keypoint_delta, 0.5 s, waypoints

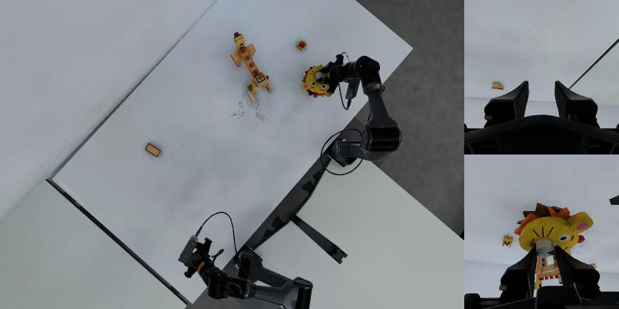R 340 1234 351, -48 87 12, -27 -2 -96, 34. L -154 1170 -284, -49 82 29, -51 0 -86, 39. Camera 1340, 0 100 4, 100 0 0

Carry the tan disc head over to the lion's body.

R504456498504501486531510550 L500500500498500496502500504
